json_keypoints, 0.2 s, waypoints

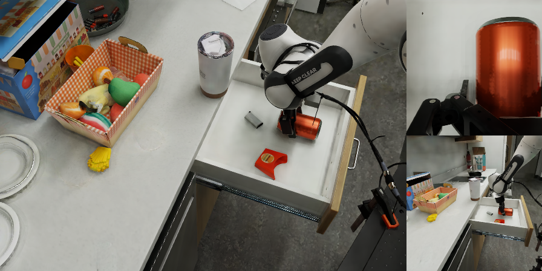R 491 -232 54, -34 -9 -94, -29 96 1, 82. Camera 274 493 1041, 35 -44 -83, -79 -62 0
{"arm": {"points": [531.4, -221.3, 166.7, 505.5, -280.9, 53.7, 475.6, -183.5, 55.1]}}

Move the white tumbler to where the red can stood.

{"arm": {"points": [530.0, -224.1, 172.2, 506.5, -285.6, 59.5, 475.9, -187.8, 59.2]}}
